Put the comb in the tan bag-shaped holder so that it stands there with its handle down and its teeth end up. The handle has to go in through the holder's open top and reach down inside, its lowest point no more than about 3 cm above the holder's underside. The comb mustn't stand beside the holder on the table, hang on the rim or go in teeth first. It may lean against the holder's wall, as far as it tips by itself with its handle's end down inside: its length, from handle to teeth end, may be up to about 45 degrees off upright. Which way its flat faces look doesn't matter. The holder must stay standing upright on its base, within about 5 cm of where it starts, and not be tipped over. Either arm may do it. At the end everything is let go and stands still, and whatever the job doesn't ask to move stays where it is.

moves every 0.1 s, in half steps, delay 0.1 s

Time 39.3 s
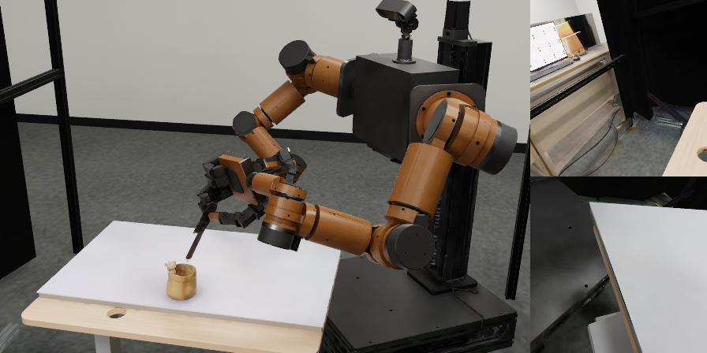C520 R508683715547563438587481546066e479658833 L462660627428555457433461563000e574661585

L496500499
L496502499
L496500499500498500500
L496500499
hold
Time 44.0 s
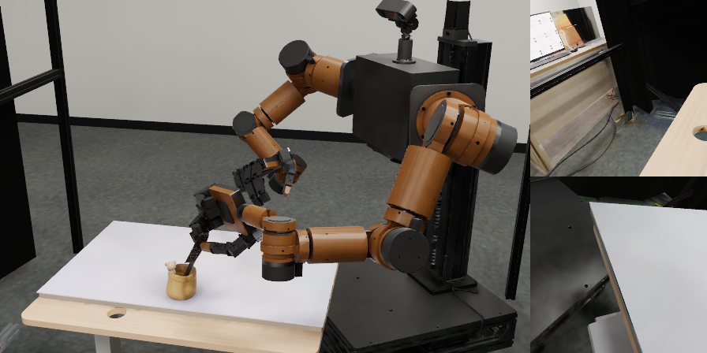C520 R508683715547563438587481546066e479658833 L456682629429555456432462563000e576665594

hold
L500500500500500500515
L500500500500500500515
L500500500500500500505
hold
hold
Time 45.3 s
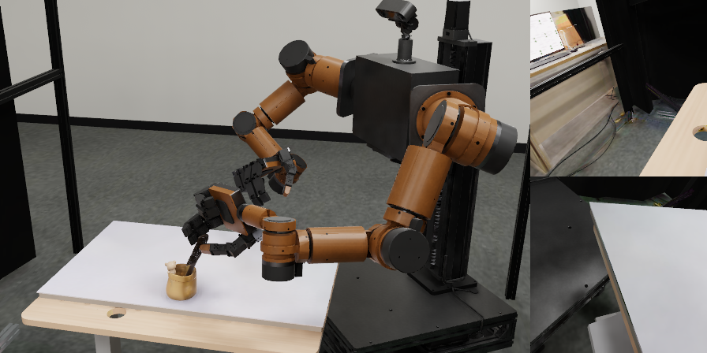C520 R508683715547563438587481546066e479658833 L456682629429555456432462563031e576665594

hold
L500500500500500500518
L500500500500500500518
L500500500500500500505
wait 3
L512496503500500500513
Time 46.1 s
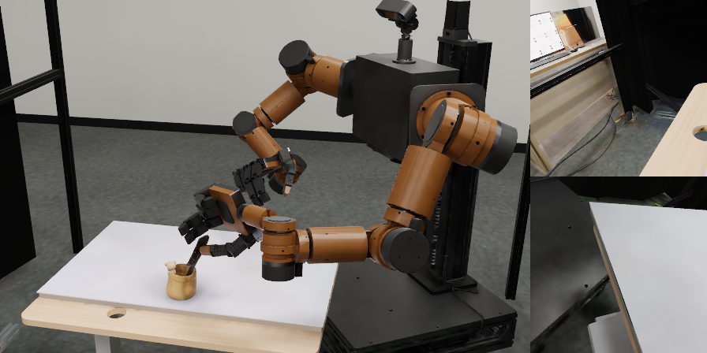C520 R508683715547563438587481546066e479658833 L456682629429555456432462563049e576665594

L522492504500500500513
L517496500
L516494502
L520490504
L523490502
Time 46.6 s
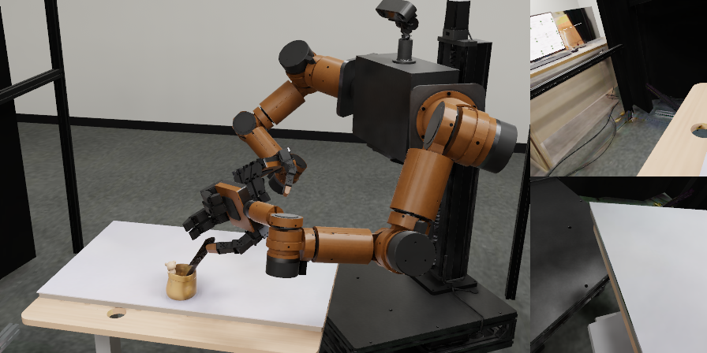C520 R508683715547563438587481546066e479658833 L461680630429555456432461563062e579667592

L522490504
L521490502
L522488500
L523488501
L523488501
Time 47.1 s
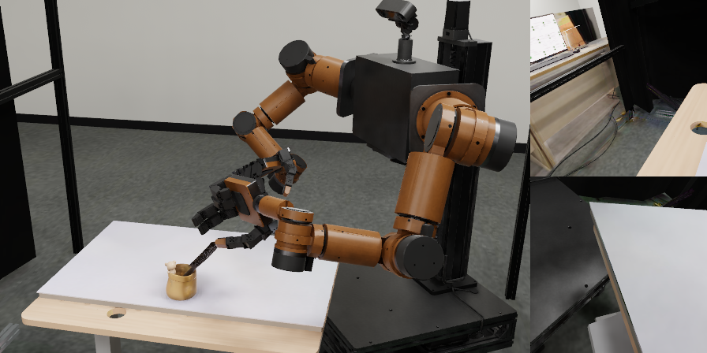C520 R508683715547563438587481546066e479658833 L467676631429555456432461563062e583669590

L523488501
L517490500
L517490496
L520488493
L522490494
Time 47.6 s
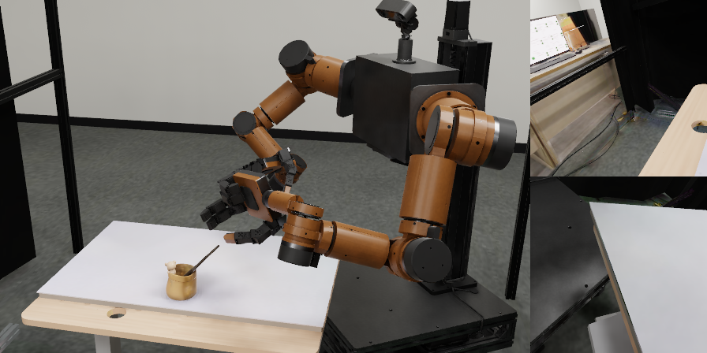C520 R508683715547563438587481546066e479658833 L472673631429555456432461562062e587670588

L523490492
L523488492
L523488492
L516492493
L513494490
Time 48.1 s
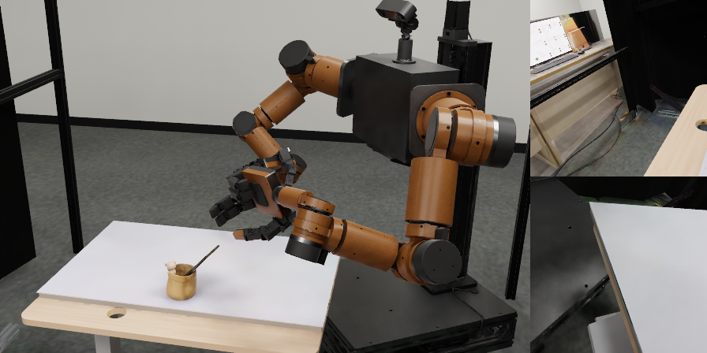C520 R508683715547563438587481546066e479658833 L478670629429555456432461563062e591671584

L518492486
L519492484
L520494482
L520492482
L519492484
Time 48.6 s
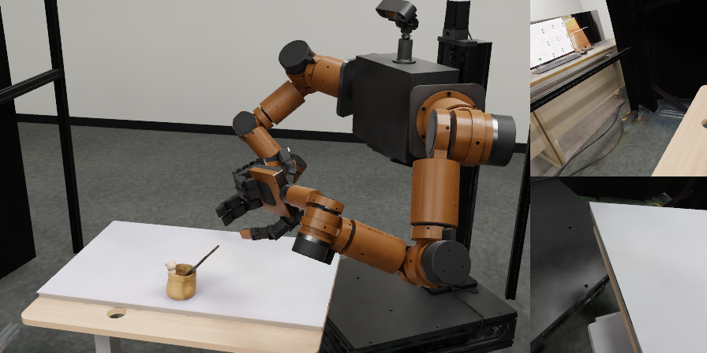C520 R508683715547563438587481546066e479658833 L483667625429555456432461563062e594671581

L513496488
L512498485
L516496481
L517494479e510502495
L517496479e508504497
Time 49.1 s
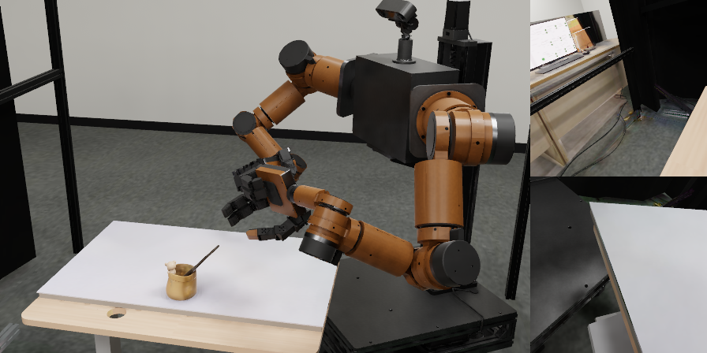C520 R508683715547563438587481546066e479658833 L488666621429555456432461563062e597671578

L517496479
L517496479
L510496485
L511498483
L512498479
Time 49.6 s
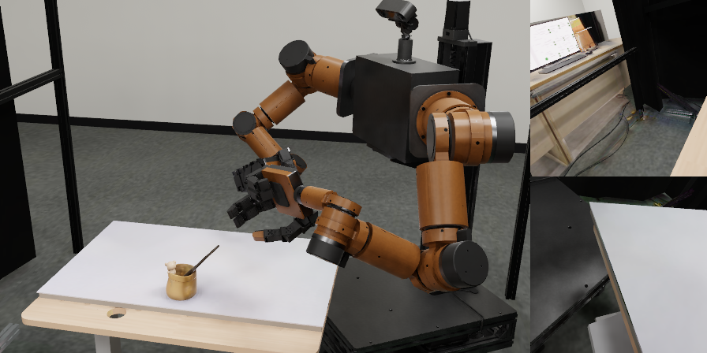C520 R508683715547563438587481546066e479658833 L492664616429555456432461563062e600672576

L512498479
L512498481
L511500483
L508500484
L508498486e500502504
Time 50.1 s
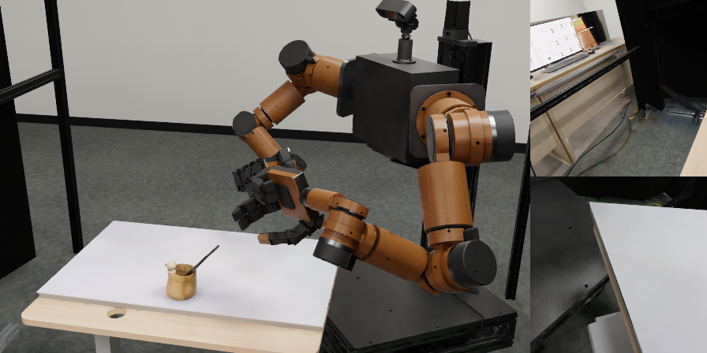C520 R508683715547563438587481546066e479658833 L495664611429555456432461563062e603671573

L507498488e500504506
L506498490
L505500493
L503500493
L506500491
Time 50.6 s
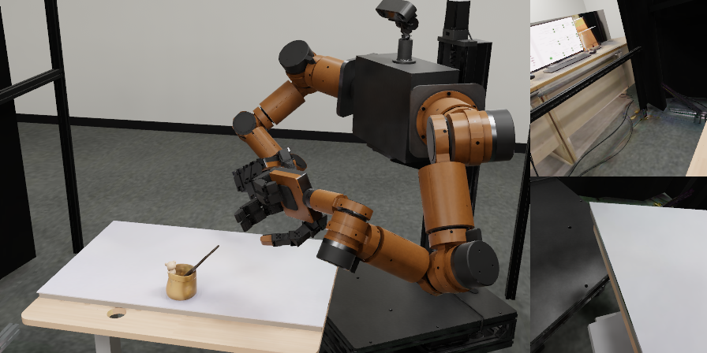C520 R508683715547563438587481546066e479658833 L496663608429555456432461563062e603672573

L505500493
L503500493
L503500493
L505500493
L504500495
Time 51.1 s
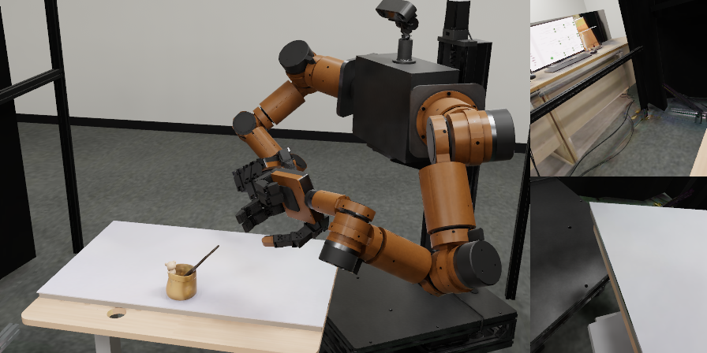C520 R508683715547563438587481546066e479658833 L498663606429555456432461563062e604672572

L502500494e494504509
L502500494e494504510
L501500496
L501500496
L501500496
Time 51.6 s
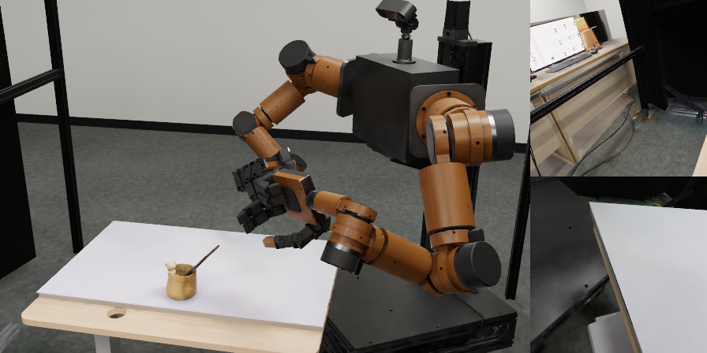C520 R508683715547563438587481546066e479658833 L498663605429554456432461563062e604672573

L501500496
L502500494
L504500495
L503500497
L501500496
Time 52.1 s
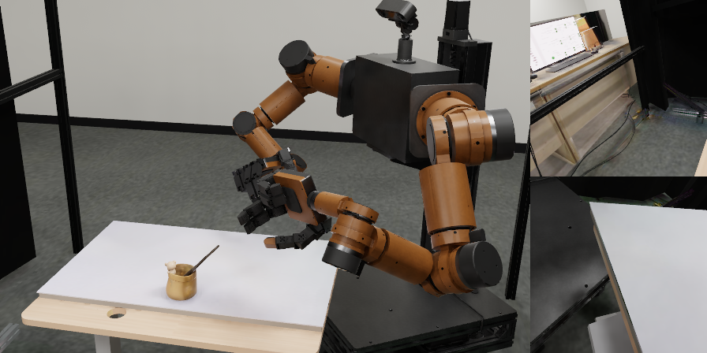C520 R508683715547563438587481546066e479658833 L499663604429554456432461563062e604672573

L502500494e494504509
Le494504509
hold
hold
hold
